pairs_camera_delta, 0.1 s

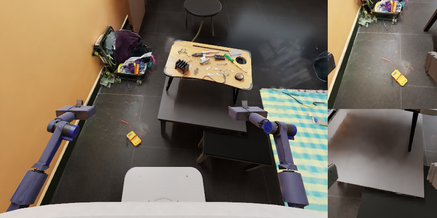R 419 -8 888, 0 -29 96, 100 -2 -1, 82. L -440 -13 885, -2 -29 96, 100 2 3, 82. Base. Head 0 60. Camera 816, 0 -50 -87

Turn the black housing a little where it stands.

base forward=+10 left=+1 turn_left=+0.2 | head pan=+0.0 tilt=-0.1
